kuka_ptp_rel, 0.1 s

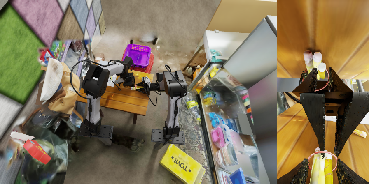R joints 10 125 50 20 -74 -53, 334 -10 15, 1 97 -25, 100 -1 -1, 41. L joints -22 117 77 -42 23 -112, 345 21 21, -3 -41 -91, 100 -3 -2, 19. Camera -189 -34 949, 46 1 -89, 8 -100 2

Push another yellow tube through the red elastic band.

R: GRIP(33.8)
L: PTP_REL {A1 0.02, A2 0.13, A3 0.07, A4 0.04, A5 0.00, A6 0.02}
L: GRIP(17.6)
